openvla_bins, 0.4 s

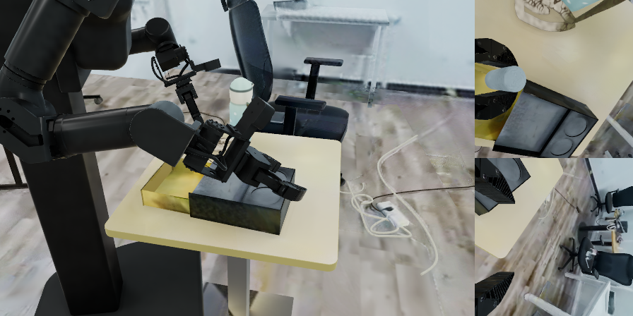R 124 52 920, 76 30 57, 40 47 -78, 105. L -102 -75 1279, 38 90 22, 13 18 -98, 35. Camera 749, 0 -85 -53

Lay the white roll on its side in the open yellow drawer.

128 128 128 128 128 128 255 107 138 103 117 85 169 0
